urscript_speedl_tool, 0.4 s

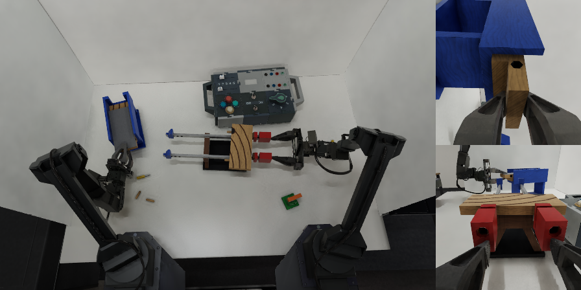R 197 923 380, -100 0 4, 4 -1 100, 66. L -332 901 377, 6 0 100, 0 -100 0, 16. Camera 1017, -1 92 39, 100 1 0

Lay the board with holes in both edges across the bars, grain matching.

speedl(in_tool([0.000, 0.000, 0.000, 0.00, 0.00, 0.00]), a=5) # right
rq_move(0) # right
speedl(in_tool([-0.001, 0.070, 0.001, 0.00, 0.00, 0.00]), a=5) # left
rq_move(255) # left
